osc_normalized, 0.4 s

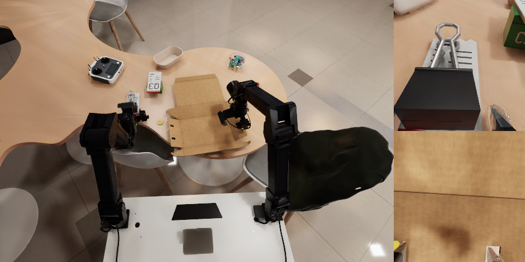R 421 -229 34, 1 -14 -99, 99 12 -1, 64. L 518 311 17, 93 12 -34, 13 -99 0, 73. Camera -145 12 875, 53 -3 -85, -5 -100 1

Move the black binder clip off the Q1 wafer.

[-0.005, 0.005, -0.002, -0.003, 0.010, 0.001, -0.27, 0.000, 0.001, 0.009, 0.000, -0.006, 0.000, -0.64]
